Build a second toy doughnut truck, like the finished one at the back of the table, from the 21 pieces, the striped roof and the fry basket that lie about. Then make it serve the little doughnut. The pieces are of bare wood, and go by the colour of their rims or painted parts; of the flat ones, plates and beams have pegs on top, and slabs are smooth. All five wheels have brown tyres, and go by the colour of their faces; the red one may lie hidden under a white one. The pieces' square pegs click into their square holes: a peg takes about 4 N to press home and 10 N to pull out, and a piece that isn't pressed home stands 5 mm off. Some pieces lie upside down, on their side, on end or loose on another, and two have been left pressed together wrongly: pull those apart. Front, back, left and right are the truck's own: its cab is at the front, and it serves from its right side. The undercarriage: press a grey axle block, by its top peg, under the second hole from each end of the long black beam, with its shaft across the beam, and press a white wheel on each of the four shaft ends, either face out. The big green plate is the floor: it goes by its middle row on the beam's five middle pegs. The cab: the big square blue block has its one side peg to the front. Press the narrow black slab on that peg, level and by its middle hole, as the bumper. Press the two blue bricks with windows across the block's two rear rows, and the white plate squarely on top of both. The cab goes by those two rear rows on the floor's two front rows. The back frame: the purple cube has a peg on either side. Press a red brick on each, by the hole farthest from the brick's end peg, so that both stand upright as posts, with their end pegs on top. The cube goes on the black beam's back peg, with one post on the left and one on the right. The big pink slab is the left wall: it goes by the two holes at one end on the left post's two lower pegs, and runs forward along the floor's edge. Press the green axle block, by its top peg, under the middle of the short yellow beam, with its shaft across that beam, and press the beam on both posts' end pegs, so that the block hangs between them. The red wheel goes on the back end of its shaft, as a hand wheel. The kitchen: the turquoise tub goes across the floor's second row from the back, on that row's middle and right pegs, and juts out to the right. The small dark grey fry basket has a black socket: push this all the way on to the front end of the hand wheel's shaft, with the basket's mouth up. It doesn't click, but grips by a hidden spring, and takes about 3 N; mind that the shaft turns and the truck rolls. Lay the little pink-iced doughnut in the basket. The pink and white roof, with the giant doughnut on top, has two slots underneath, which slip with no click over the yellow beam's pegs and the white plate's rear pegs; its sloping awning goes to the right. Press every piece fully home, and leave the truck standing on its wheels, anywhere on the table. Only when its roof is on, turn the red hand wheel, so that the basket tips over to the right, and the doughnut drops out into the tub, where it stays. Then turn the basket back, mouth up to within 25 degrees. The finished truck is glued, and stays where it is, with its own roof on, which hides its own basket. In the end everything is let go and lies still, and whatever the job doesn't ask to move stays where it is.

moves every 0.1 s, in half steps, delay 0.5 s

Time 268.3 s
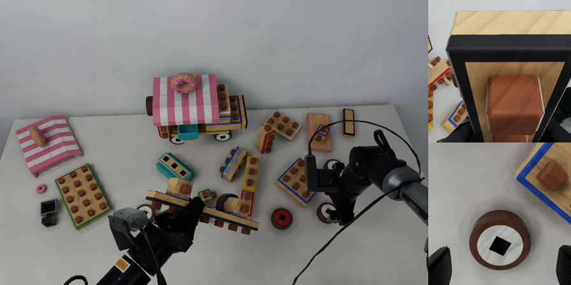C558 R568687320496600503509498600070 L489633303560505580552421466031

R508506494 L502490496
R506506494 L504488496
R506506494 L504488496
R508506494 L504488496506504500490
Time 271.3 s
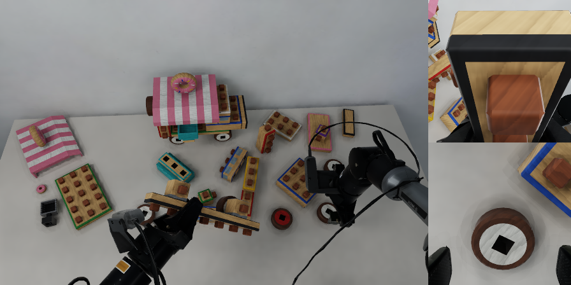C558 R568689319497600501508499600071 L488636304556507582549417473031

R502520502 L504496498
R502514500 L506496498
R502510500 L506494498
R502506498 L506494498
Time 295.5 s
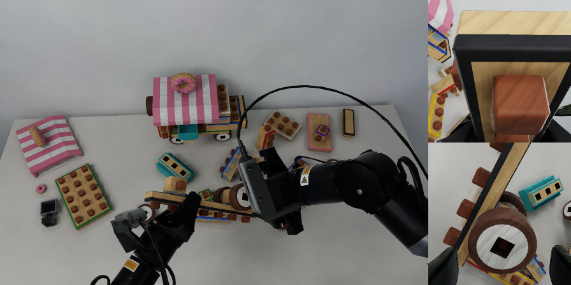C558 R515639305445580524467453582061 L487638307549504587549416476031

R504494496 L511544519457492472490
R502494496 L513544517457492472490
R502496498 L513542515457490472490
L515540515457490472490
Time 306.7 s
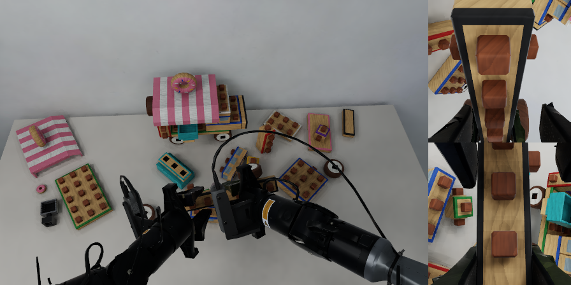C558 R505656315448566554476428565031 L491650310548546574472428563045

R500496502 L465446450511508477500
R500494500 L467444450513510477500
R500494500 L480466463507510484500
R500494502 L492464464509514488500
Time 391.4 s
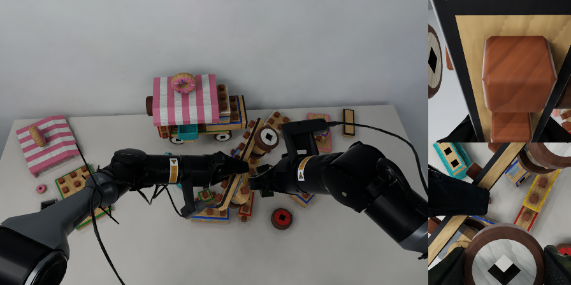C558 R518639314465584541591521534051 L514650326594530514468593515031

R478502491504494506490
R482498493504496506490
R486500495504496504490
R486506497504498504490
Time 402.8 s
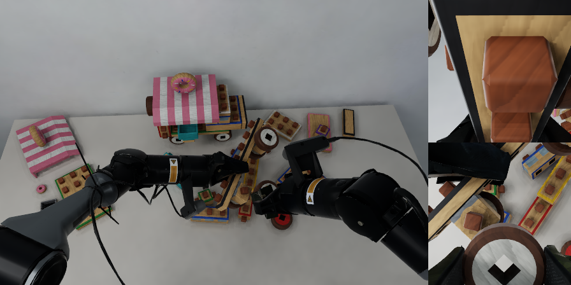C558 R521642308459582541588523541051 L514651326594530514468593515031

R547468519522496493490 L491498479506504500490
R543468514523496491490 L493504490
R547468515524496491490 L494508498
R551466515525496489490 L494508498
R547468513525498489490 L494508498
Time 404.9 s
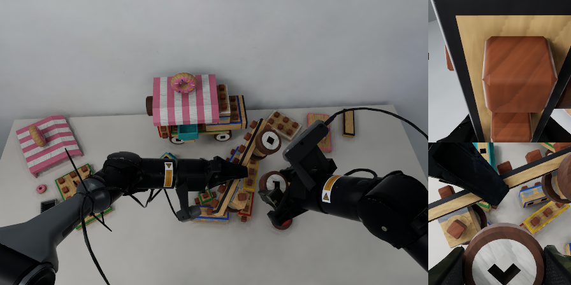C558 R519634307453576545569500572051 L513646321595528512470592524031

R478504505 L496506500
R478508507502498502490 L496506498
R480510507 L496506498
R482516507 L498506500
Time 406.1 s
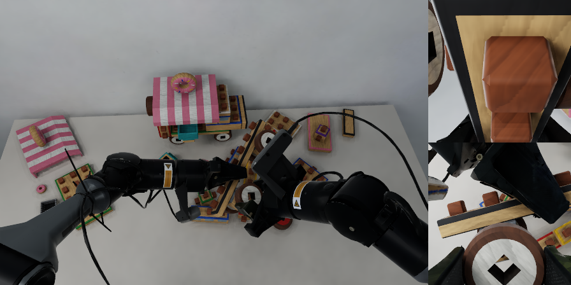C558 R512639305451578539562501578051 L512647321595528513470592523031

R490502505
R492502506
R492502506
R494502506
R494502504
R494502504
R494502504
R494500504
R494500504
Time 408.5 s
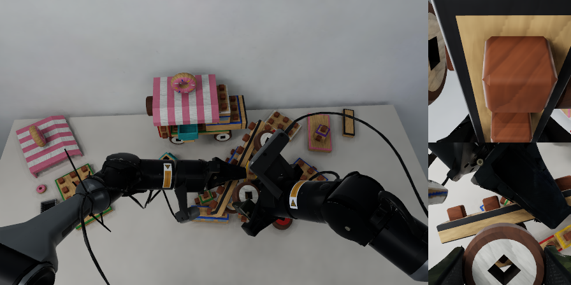C558 R511639305450577539563501578051 L512647321595528513469592523031

hold
hold
hold
hold
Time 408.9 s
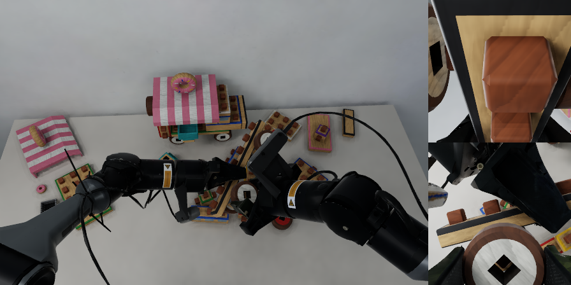C558 R510639306450577540563500578051 L512647321595528513469592523031

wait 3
R500502500
R498504502
R498506502
R498506502
R498506502
R498504502498500498490
R498504502
R498504502
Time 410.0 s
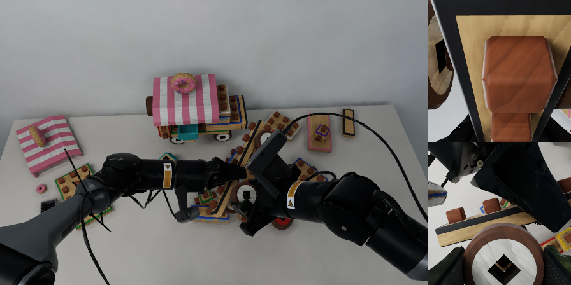C558 R510640306450577539563501578051 L512647321595528513469592523031

R498504502
hold
R500504502
R500504502498500498490
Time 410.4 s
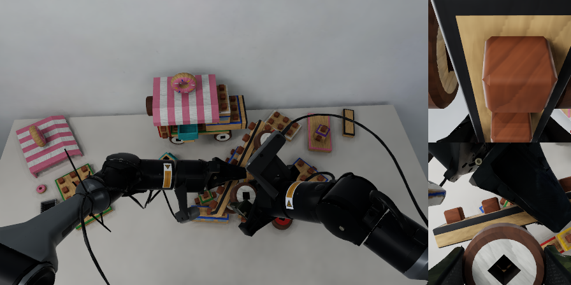C558 R510641306451578539563501578051 L512647321595528513469592523031

R500506502
R498506502
R498504500
R500504500
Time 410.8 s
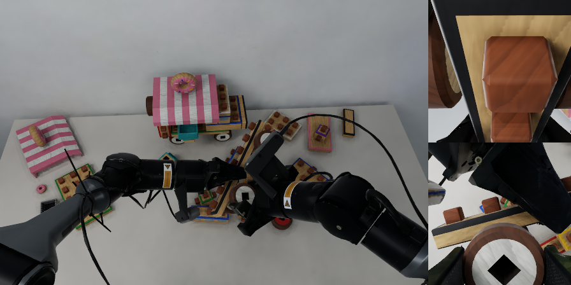C558 R510642306451578539562501578051 L512647321595528513469592523031

R500500500
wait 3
R502510498 L504488496500502496490
R504520496 L508476492500504492490
R506530492496500496490 L513466487501506490490
R509536490494498494490 L515456483499508486490
R513546485491498489490 L517440477499510482490
R517554483487498487490 L522426471499512478490
R519562479485498485490 L524418469499512476490
R521570477483498483490 L526406465499516472490
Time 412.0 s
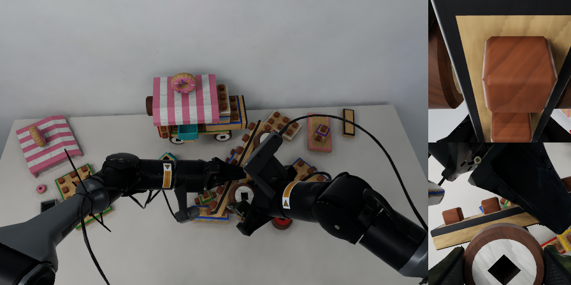C558 R509643307451578539563501578051 L512647321595529513469592523031

R521568477483498481490 L524408465499516474490
R521566477483498481490 L524408465499514474490
R515548483487500487490 L517430475501510480490
R513536489491500489490 L515446483501508484490
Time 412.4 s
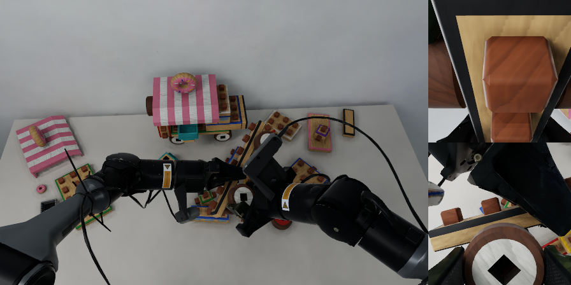C558 R509643306450577539562500578051 L512647321595528512470593523031

R511530491492500492490 L511456487501506488490
R508526494494500494490 L509464490501504490490
R506526494492500494490 L508466492501502490490
R506522496494500494490 L506472494500502492490
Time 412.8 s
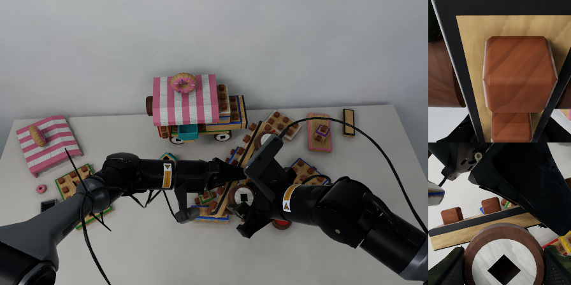C558 R509643306450577540562501578051 L512647321595528511470593523031

R504518496496500496490 L506478496502502494490
R502514498 L504484498502500496490
R502510500498500498490 L502488500502500498490
R502506500 L502492502502498498490
R500502502500500500490 L500496502502498500490
L500498504
L500498504
L500496502
L500496502
L500496502
L502496502
L502496500
L502496500
L500496502
L500496502
L502494502
L502496500
L502494500
L500494502
L500496502
L502494502
L502494500
L502494500
L502494500
L502494500
L502494502
L500496502
L500496502
L500496502
L500496502
L500496502
R500498500500500500514 L500496500
R500500500500500500511 L500496500
R500500500500500500509
hold
R498496498
R498494498
R498494498
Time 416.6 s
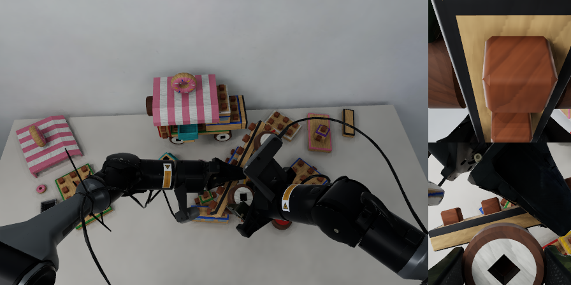C558 R509644306450577540562500578061 L512647321595528512470593523031

R498494498
R498494498
R498496498
R500490496
R504486494
R511476489
R517466483
R519462483
R517460485
R513466489
R511470489
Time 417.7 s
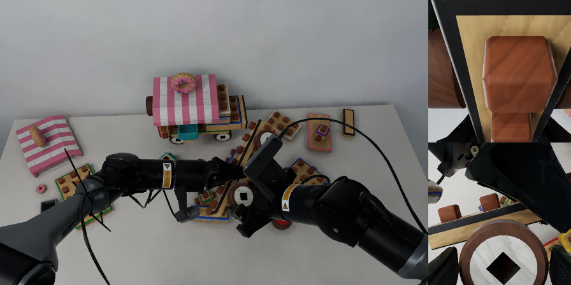C558 R510644306451578539563501578061 L512647321595527512470593523031

R506476492 L486504505498492504490
R504480494 L472506508496486506490
R502482496 L445506517495472510490
R502482496 L423504526493460514490
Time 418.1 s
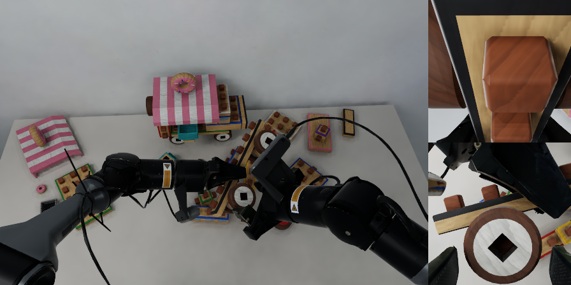C558 R512640304451578539563500578061 L512647321595527512470593523031

R502482496 L437504525495468512490
R500482496 L437498525494464508490
R500482496 L433496524494460508490
R500482496 L428488530490452503490
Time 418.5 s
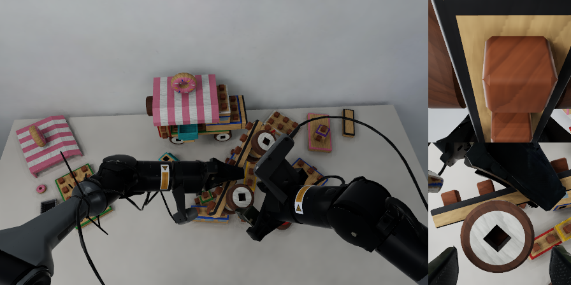C558 R513640304451578539563500578061 L509647321594529517467592521031

R500482496 L428478536488448497490
R500482496 L442468541487450489490
R500482496 L452462541487450481490
R500482496 L464454540485454475490
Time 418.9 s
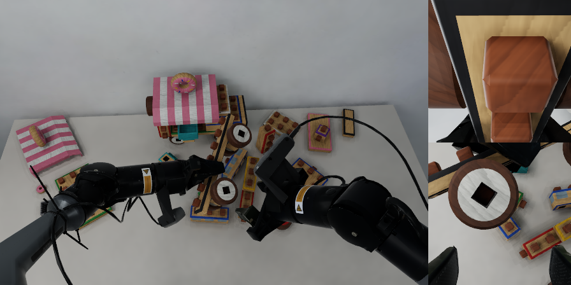C558 R513640304451578539563500578061 L498646324587535534459590513031

R500484496 L474450539484456471490
R500486496 L482448533484460467490
R500492496 L486446529484462465490
R500494498 L487440525484466463490
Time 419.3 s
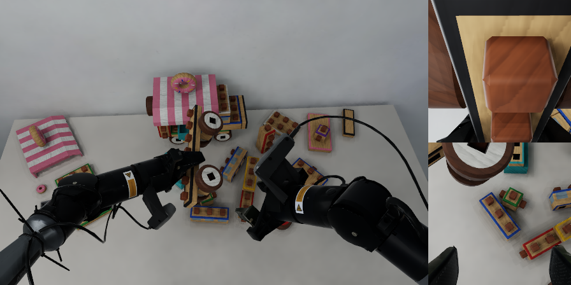C558 R513639304451578539563500578061 L488640330576534556462592496031

R500494498 L489438523484468461490
R500496498 L491436516482472459490
R500496498 L495436510482474457490
R500496498 L498436504482478455490
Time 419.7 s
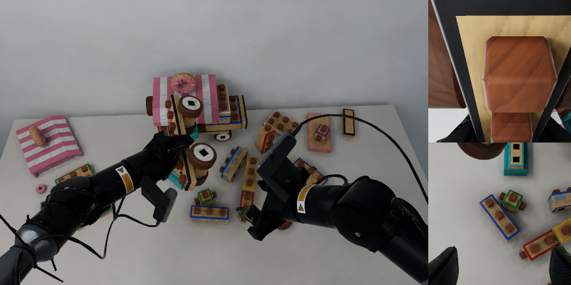C558 R513638304450577540563500578061 L484633335567528569480596481031

R500496498 L500436502482482455490
R500496498 L502438498482484453490
R500496498 L502438494482486453490
L496448496480484455490
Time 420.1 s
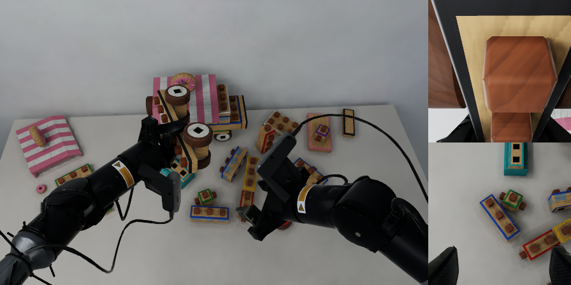C558 R513638304450577540563500578061 L483625337561521576504595470031

L490456499478480459490
L470488508475472475490
L453514516473466489490
L439534517470464498490
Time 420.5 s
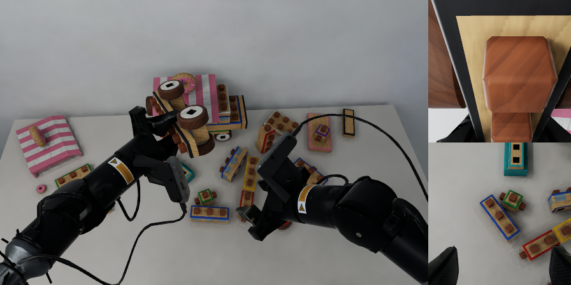C558 R513638303450577540562500578061 L483618336558516580527589463031

L439538515474466505490
L455526510482476505490
L464514500482476497490
L468506494482476491490
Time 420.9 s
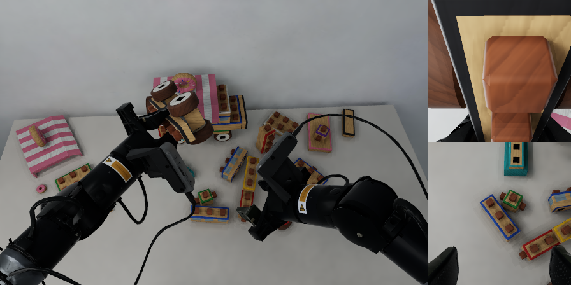C558 R513638303450577540562500578061 L479616336549518585547577457031

L476498495487480489490
L492488492489486481490
L505478488491490474490
L511474487492492472490
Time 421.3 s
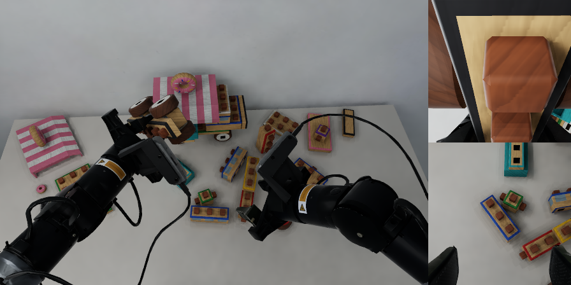C558 R513637303450577540562500578061 L469624338534533588553571453031

L511474487493492474490
L513476489493494478490
L513478489495494478490
L513476491495496478490
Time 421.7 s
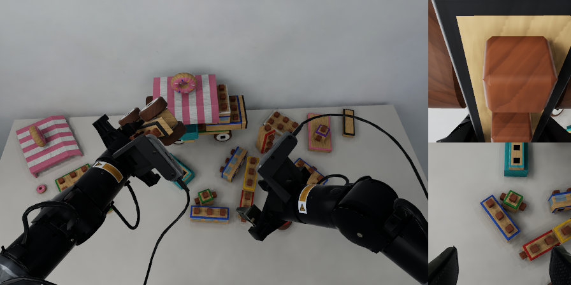C558 R513637303450577540562500578061 L467625335528538588564561453031

L510478493495496480490
L506480496499498488490
L506482498
L504484500
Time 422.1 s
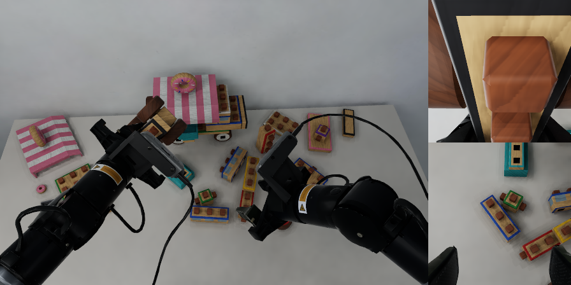C558 R513637303450577540562500578061 L468624333529539587572551453031

L504484502
L504484502
L504484502
L504484502
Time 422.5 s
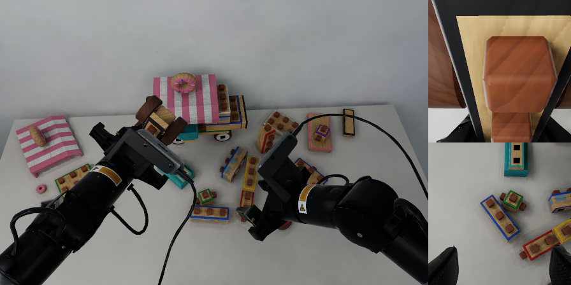C558 R513637303450577540562500578061 L469623332531539587577544453031

L504484502
L504484504
L502486502
L502488502
L502490502
L502490502
L502490502
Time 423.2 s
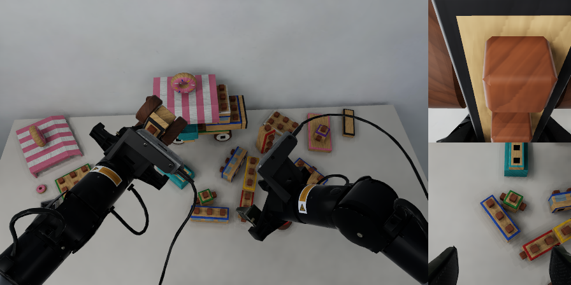C558 R513637303450577540562500578061 L469622332531539587577543453031

L502490502
L502490502
L502492502
L500494502
hold
L507494490493498488490
L511492479485494473490
L516490469480492463490
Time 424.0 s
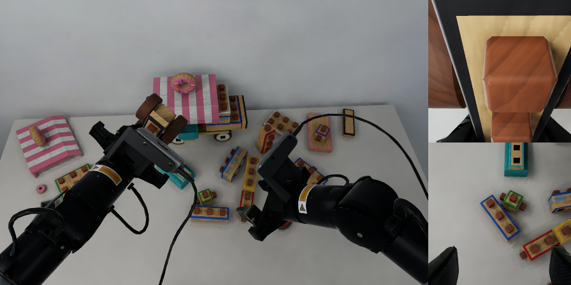C558 R513637303450577540562500578061 L469621332531538587577544453031

L518492463476490457490
L516498461472490456490
L516502459468490458490
L516506455466490460490
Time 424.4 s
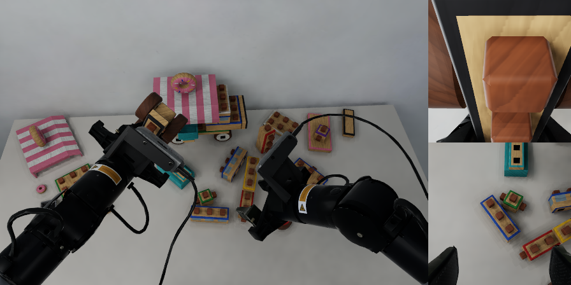C558 R513637303450577540562500578061 L470620331532539587579539453031

L517508451464490462490
L517510447462492464490
L519512445462492466490
L521512441460494466490
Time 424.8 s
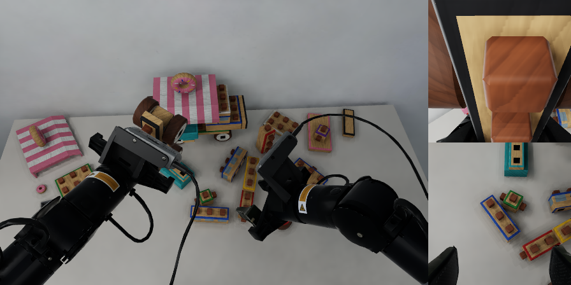C558 R513637303450577540562500578061 L472619324536543583588514455031

L523512437460494468490
L522512433458496470490
L524510429458496470490
L524510425455498472490
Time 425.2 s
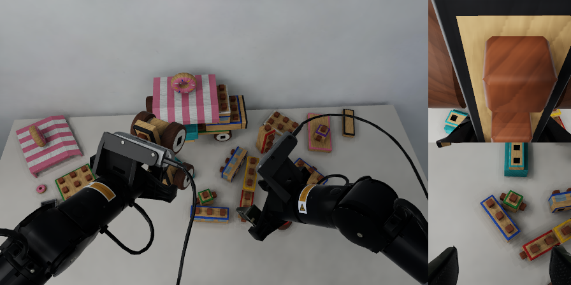C558 R513637303450577540562500578061 L475620316541551576591487460031

L526508421455500472490
L526510421455500474490
L528510423453500475490
L530516431453496477490
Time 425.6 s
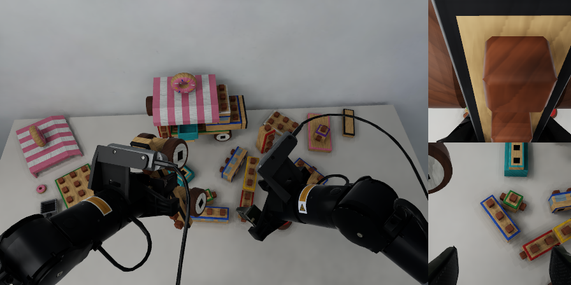C558 R513637303450577540562500578061 L478622305547559565588464468031

L531520440453494477490
L532526456453490479490
L532534466453486481490
L533546482453482485490
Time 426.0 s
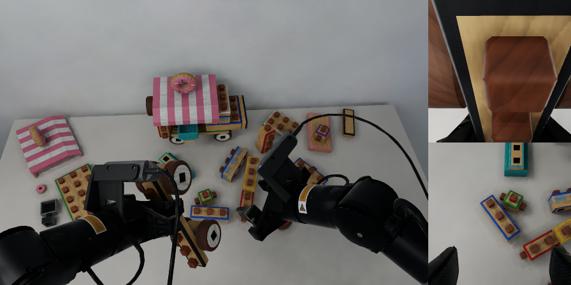C558 R513637303450577540562500578061 L482623293556566551582446480031

L536562496450478489490
L536572508452476491490
L535572516454472492490
L533570520456470492490
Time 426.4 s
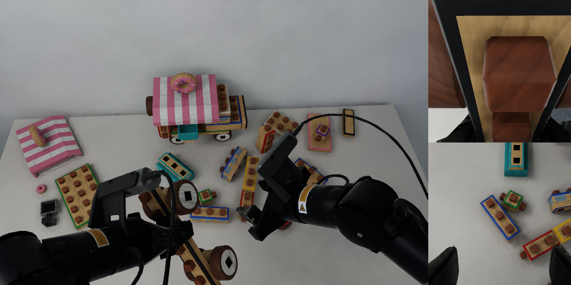C558 R513637303450577540562500578061 L486624285562568539574433499031

L529568522456468492490
L527570521458466492490
L523572521458464492490
L521572519458464492490
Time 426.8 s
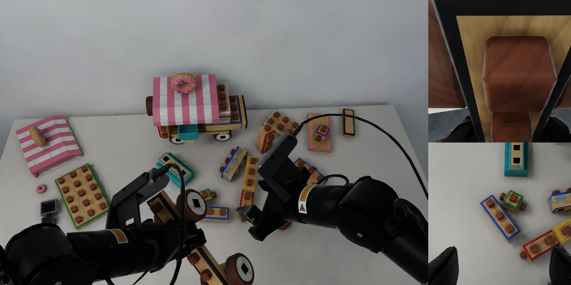C558 R513637303450577540562500578061 L492634284562574528568432527031

L519572519458464494490
L515572517458464494490
L513574517460462496490
L509576517460460496490
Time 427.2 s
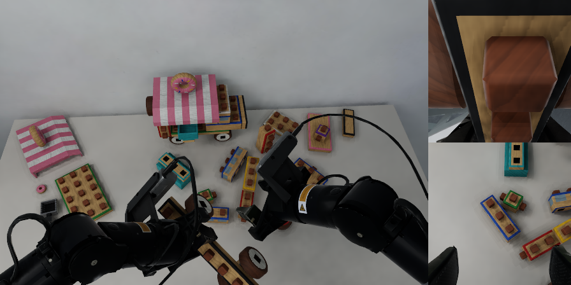C558 R513637303450577540562500578061 L496643287560576523558438552031

L507576514460460496490
L505576514460460496490
L503574512462460498490
L499576512462460498490
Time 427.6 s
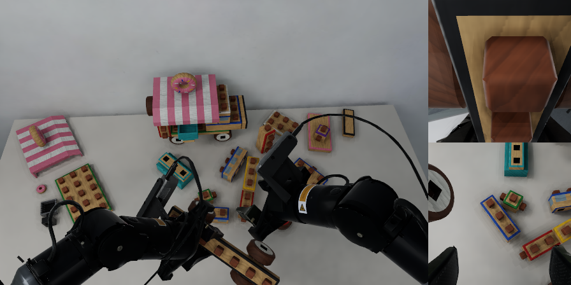C558 R513637303450577540562500578061 L499651288559578519547447571031

L495576510462458500490
L494578508462458500490
L492576508462458500490
L488578505462456502490
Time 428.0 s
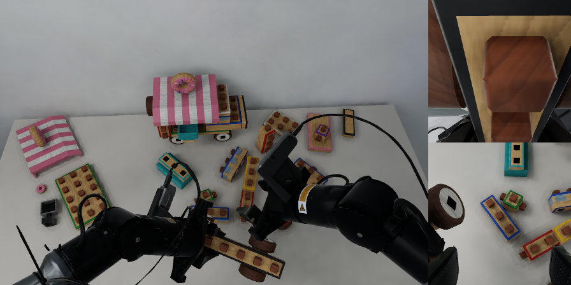C558 R513637303450577540562500578061 L500661291557581516527464589031

L486578503464456502490
L484582501466458504490
L484586501468460504490
L486582499476470503490
